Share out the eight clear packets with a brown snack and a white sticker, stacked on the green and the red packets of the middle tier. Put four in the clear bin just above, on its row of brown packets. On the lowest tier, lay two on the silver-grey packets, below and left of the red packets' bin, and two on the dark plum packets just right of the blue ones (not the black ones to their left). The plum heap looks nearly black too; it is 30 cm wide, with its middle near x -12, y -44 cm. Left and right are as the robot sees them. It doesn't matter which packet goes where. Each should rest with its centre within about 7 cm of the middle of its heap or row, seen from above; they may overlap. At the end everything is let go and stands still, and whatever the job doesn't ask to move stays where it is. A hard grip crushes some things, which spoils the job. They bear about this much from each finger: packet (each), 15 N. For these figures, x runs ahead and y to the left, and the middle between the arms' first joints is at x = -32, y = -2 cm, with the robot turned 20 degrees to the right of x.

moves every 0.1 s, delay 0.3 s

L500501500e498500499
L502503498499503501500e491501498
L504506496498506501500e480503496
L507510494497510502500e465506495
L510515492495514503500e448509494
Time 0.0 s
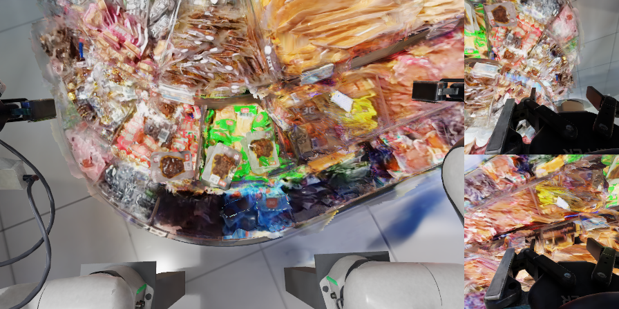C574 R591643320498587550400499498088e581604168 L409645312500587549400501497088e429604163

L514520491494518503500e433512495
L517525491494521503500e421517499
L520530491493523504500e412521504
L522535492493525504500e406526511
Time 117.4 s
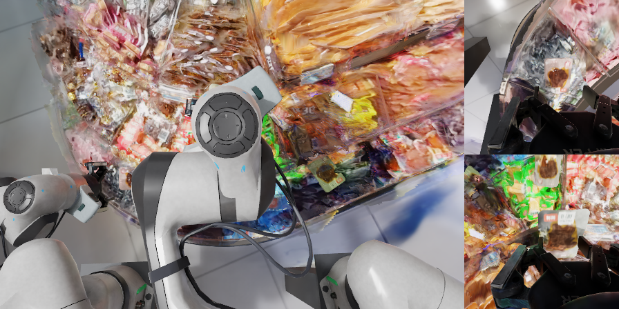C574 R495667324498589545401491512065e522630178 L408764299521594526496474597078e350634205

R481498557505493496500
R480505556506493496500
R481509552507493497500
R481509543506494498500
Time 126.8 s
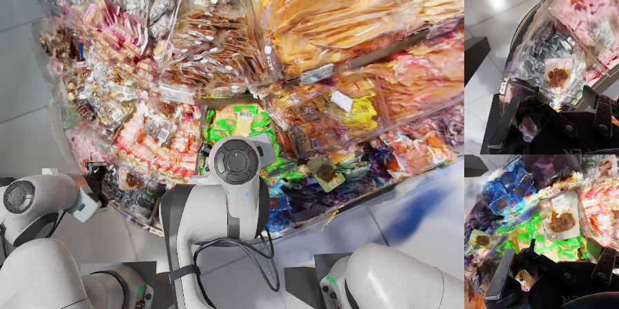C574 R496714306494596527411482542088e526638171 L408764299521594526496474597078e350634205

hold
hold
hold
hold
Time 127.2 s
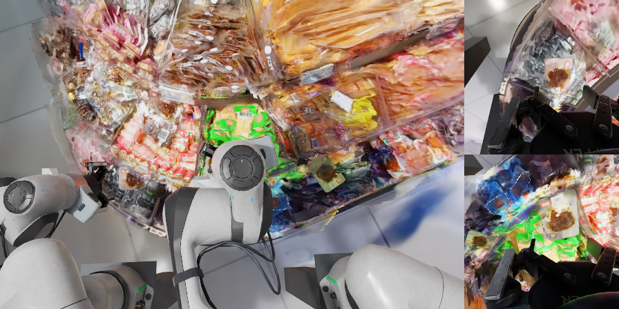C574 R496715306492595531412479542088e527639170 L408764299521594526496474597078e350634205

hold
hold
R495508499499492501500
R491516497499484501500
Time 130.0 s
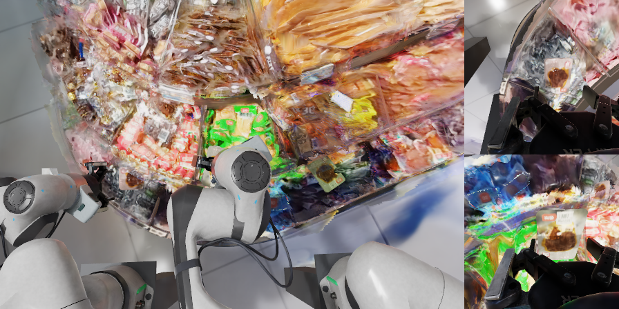C574 R490727305480594527404476516088e523640173 L408764299521594526496474597078e350634205

R503499500
R502499500
R502498500
R501498500
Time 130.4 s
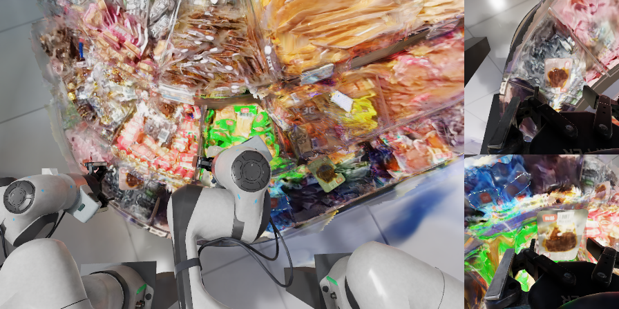C574 R490727305481595526404477516088e523639173 L408764299521594526496474597078e350634205

hold
hold
hold
hold
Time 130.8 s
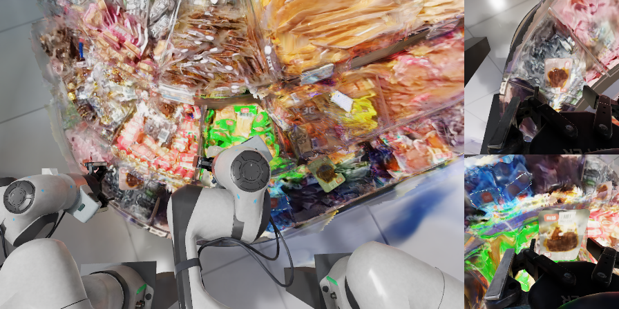C574 R491727305482595527404477515088e523639173 L408764299521594526496474597078e350634205

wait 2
R502500500
R502500501
R502500501501500500477
R502500500501500500477
R502501500500500500478
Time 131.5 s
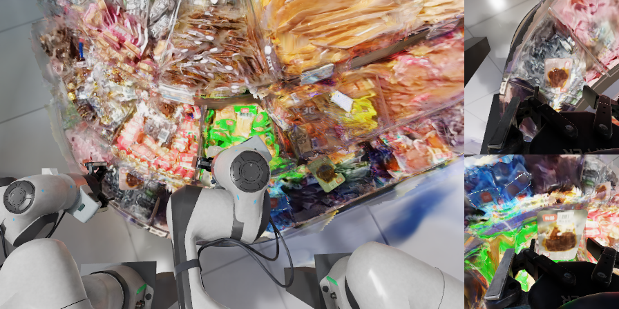C574 R490727305481595527404477515088e524639173 L408764299521594526496474597078e350634205

R501501499500500500494
hold
hold
hold
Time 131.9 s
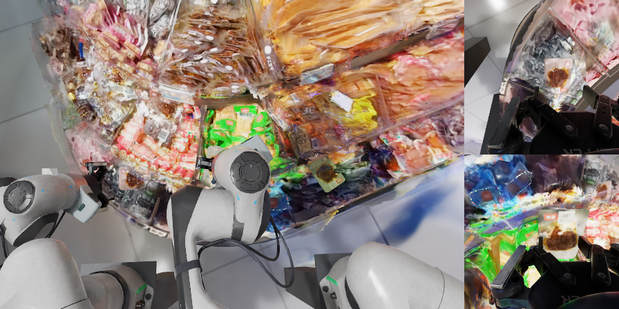C574 R491727305482594527404477515065e524639172 L408764299521594526496474597078e350634205

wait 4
R501496500
R502492500
R504482500
R506472500
R506476500
R505483499
R504493499
R504498499
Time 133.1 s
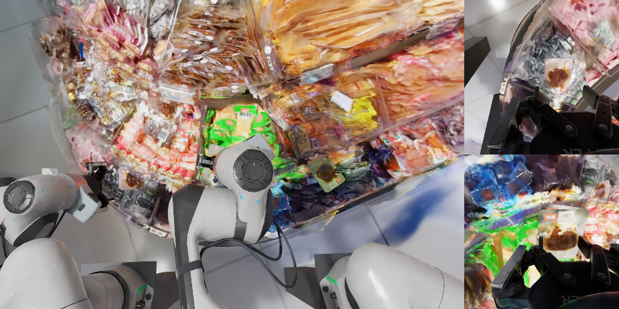C574 R492721305481594528404476515065e525639172 L408764299521594526496474597078e350634205

R503499499
R503499500
R502499500
hold
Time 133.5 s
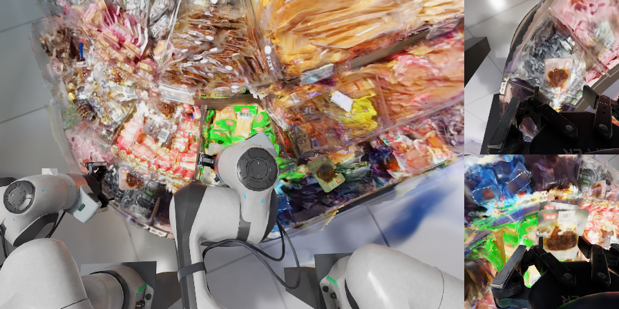C574 R492720305481594528404476515065e526638171 L408764299521594526496474597078e350634205

hold
hold
hold
hold
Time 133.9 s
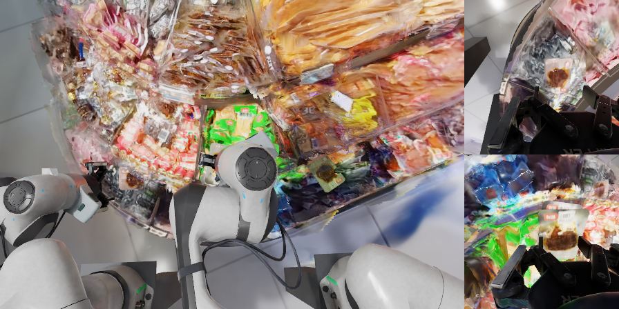C574 R493720305482594528404477515065e526638171 L408764299521594526496474597078e350634205

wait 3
R500483498502500499500
R501466498504499498500
R501445498506498496500
R500433498507497496500
R501427504508497495500
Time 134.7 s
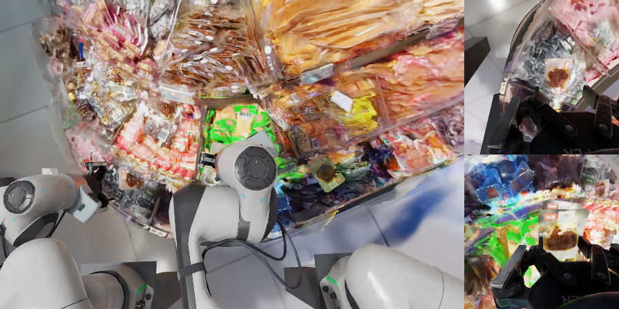C574 R494717306484594529403479515065e527637170 L408764299521594526496474597078e350634205

R501427510509497494500
R499429521509498494500
R495430529509498493500
R492434540509498492500
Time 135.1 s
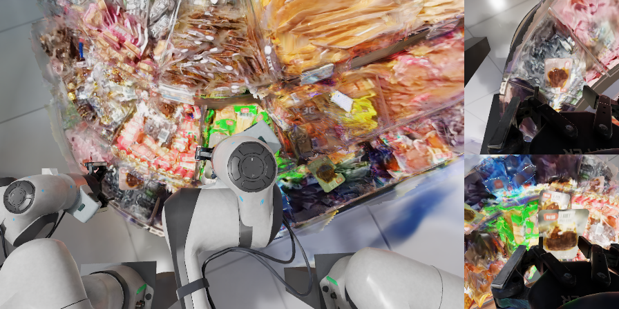C574 R495696305487594533402483511065e532633168 L408764299521594526496474597078e350634205

R490437550508498492500
R489445561507498492500
R487452568505496493500
R487465566504496494500
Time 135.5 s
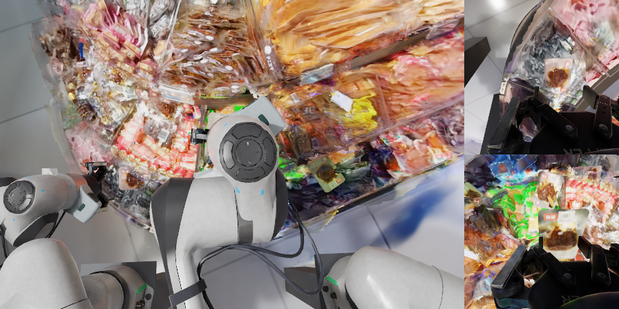C574 R494676313491591540401487508065e529631172 L408764299521594526496474597078e350634205

R485475562502495495500
R484483557501494497500
R484491539500494498500
R483499539502494498500
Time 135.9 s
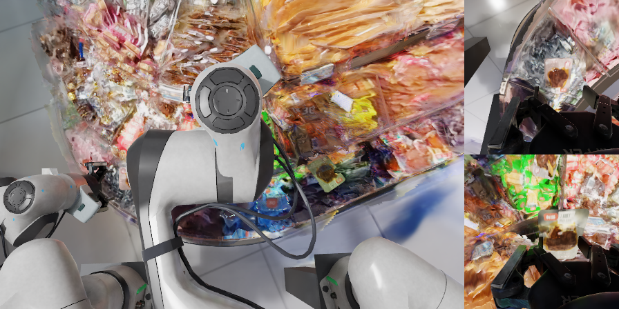C574 R494663331497589545401492508065e518628184 L408764299521594526496474597078e350634205

R483505540503495497500
R483508543505495497500
R484509540504495497500
R485510536505495498500
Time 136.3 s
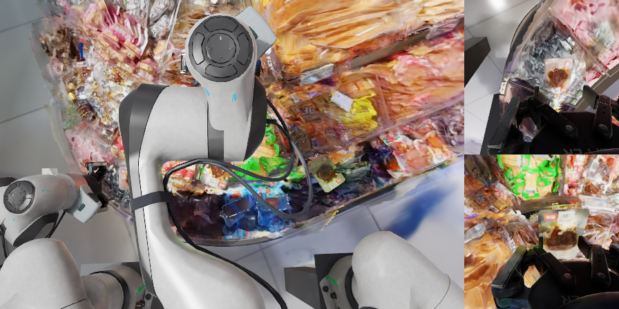C574 R493661341497589545400494506065e513625195 L408764299521594526496474597078e350634205

R485510531505495499500
R484510526505495500500
R484510522504495500500
R484509520504495501500
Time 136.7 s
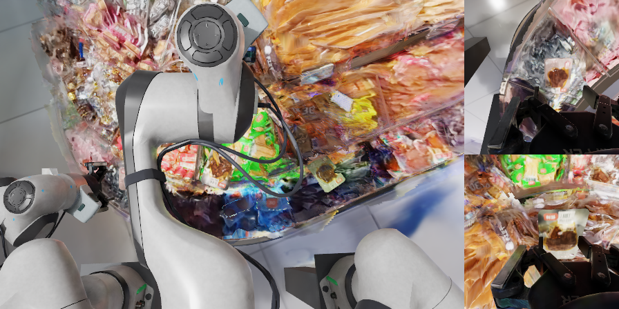C574 R493664350502588548400499505065e510625200 L408764299521594526496474597078e350634205

R485508519504495501500
R486507519504495501500
R486507519504495501500
R486507519504496501500
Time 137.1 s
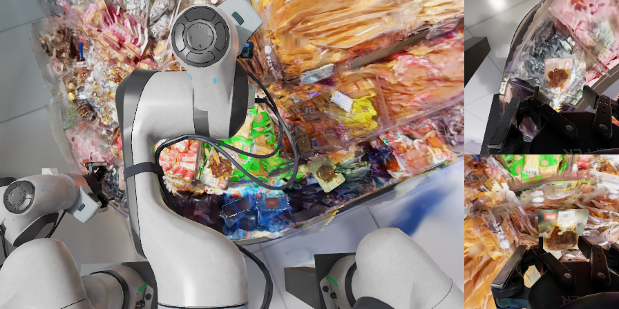C574 R492667353503587550400501504065e508626203 L408764299521594526496474597078e350634205

R487506517503496501500
R487504515503496502500
R488502513503496502500
R488502512503496502500
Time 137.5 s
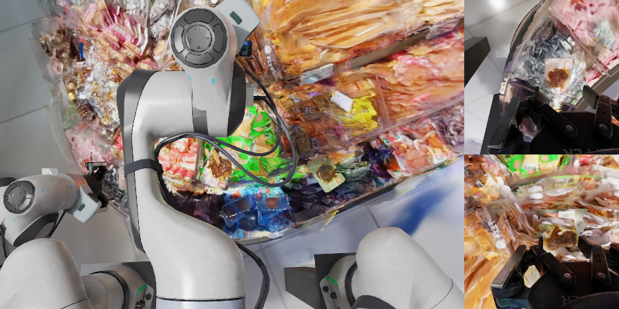C574 R492668355503586551400501504065e508626204 L408764299521594526496474597078e350634205

R488502511502496502500
R488502511502496502500
R490502510502497501500e494508506
R494501507e495508505
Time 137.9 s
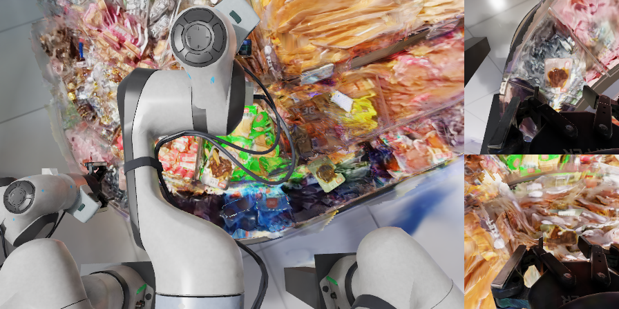C574 R491668356502586551400501503065e507626205 L408764299521594526496474597078e350634205

R497500504
hold
hold
R501500498
